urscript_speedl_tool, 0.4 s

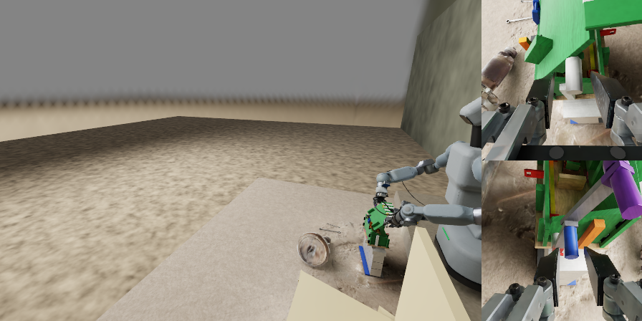R 1047 898 1671, -39 69 -60, -92 -23 33, 24. L 927 825 1362, 8 69 72, 92 22 -31, 33. Camera 1219, 0 28 96, 100 0 0

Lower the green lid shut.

speedl(in_tool([-0.001, 0.000, 0.024, 0.00, 0.00, 0.00]), a=5) # right
rq_move(195) # right
speedl(in_tool([0.000, -0.001, 0.003, 0.00, 0.00, 0.00]), a=5) # left
rq_move(170) # left
